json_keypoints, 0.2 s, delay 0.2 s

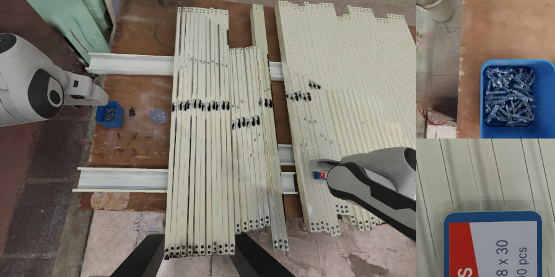R 469 -493 114, 0 0 -100, -24 -97 0, 78. L 719 412 154, 3 -1 -100, 0 -100 1, 40. Camera 427 31 741, 27 -10 -96, -3 -100 9
{"right": {"points": [468.6, -492.9, 233.7, 480.2, -445.1, 113.8, 456.9, -540.3, 113.6]}, "left": {"points": [715.7, 412.9, 273.7, 719.1, 381.7, 154.0, 719.1, 442.0, 153.5]}}

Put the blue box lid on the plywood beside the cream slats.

{"right": {"points": [475.0, -498.3, 218.5, 485.6, -453.0, 98.6, 464.3, -543.3, 98.5]}, "left": {"points": [697.8, 416.9, 288.7, 697.7, 385.9, 168.7, 697.6, 447.8, 168.6]}}
